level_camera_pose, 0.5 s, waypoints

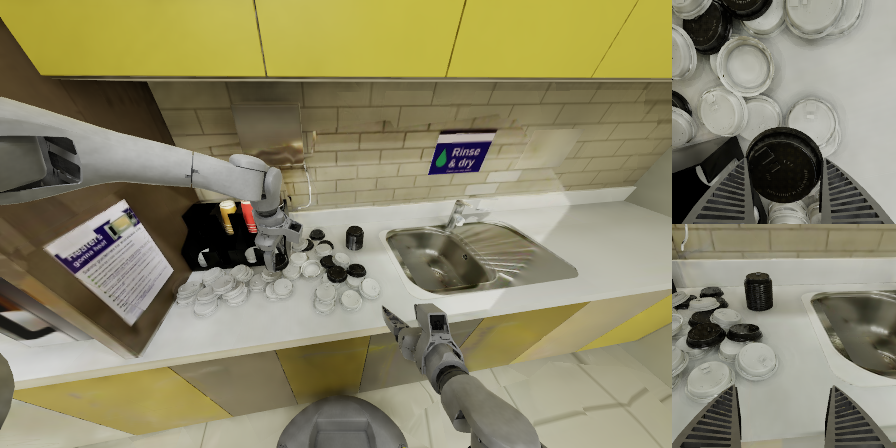R 190 541 319, -4 53 85, 100 0 5, 88. L -213 508 489, -12 98 18, -18 15 -97, 70. Base. Camera 648, 0 58 81, 100 0 0
R547635330496553585600500505088 L447627372488598518482515403070 B500500500

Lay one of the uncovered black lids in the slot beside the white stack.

R547635330496553585600500505089 L403622381485597520498520402065
